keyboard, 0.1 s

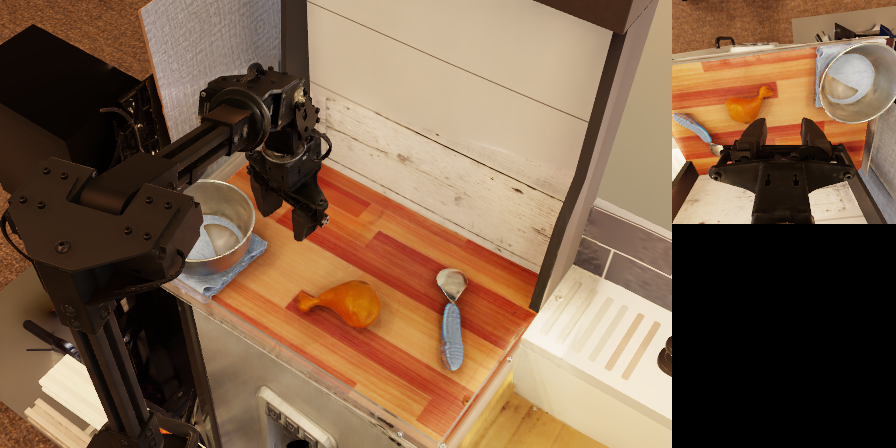R -47 650 580, 1 100 6, -74 -4 68, 37. Camera 775, 0 75 66, 100 0 0

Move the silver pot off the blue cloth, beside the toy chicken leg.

> a3 f4 w2 q1 j1 x1
